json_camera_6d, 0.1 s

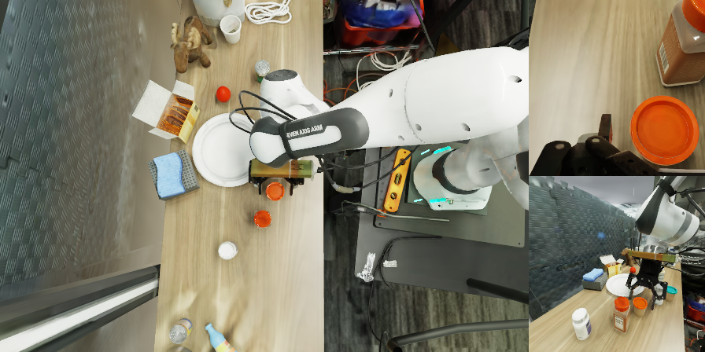R 31 45 888, -1 73 68, -100 -3 2, 75. Camera 932, -1 -17 -99
{"arm": {"position": [0.031, 0.045, 0.888], "rotation": [-0.036, 0.678, -0.734, -0.999, -0.029, 0.022], "gripper": 0.075}}

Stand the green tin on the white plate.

{"arm": {"position": [0.032, 0.042, 0.875], "rotation": [-0.038, 0.678, -0.734, -0.999, -0.035, 0.019], "gripper": 0.074}}
